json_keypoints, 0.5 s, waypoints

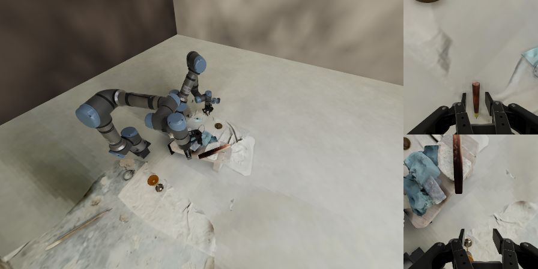R 588 -283 510, 6 7 -100, 77 -64 0, 53. L 291 517 19, 0 -1 -100, -72 -70 0, 37. Camera 865 -590 1245, -31 52 -80, 86 51 0
{"right": {"points": [581.0, -291.4, 629.1, 559.7, -259.8, 509.6, 616.0, -307.0, 509.6]}, "left": {"points": [290.8, 518.0, 139.2, 270.2, 497.4, 19.3, 311.3, 537.3, 19.0]}}

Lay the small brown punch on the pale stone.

{"right": {"points": [581.0, -291.4, 629.0, 559.9, -260.0, 509.5, 615.8, -306.9, 509.5]}, "left": {"points": [291.1, 518.3, 133.4, 270.4, 497.7, 13.6, 311.2, 537.1, 13.2]}}
